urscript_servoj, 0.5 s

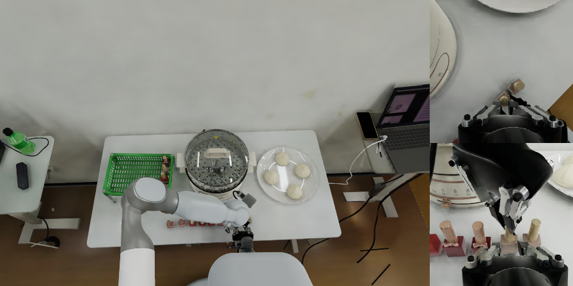R joints -65 55 -26 109 48 -9 58, 384 -111 25, 77 -1 -64, 0 -100 1, 29. L joints 155 84 -88 -92 -135 26 -43, 388 -108 65, 16 -15 -98, -69 -72 0, 14. Camera 76 37 1348, 49 -3 -87, -3 -100 1
servoj([-1.1314, 0.9635, -0.4542, 1.9041, 0.8445, -0.1555, 1.0055]) # right
rq_move(174) # right
servoj([2.7100, 1.4727, -1.5310, -1.6056, -2.3493, 0.4476, -0.7481]) # left
rq_move(216) # left

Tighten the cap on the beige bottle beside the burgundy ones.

servoj([-1.1326, 0.9637, -0.4565, 1.9061, 0.8437, -0.1556, 1.0036]) # right
rq_move(207) # right
servoj([2.6309, 1.4887, -1.4326, -1.5754, -2.0026, 0.6109, -0.3529]) # left
rq_move(255) # left
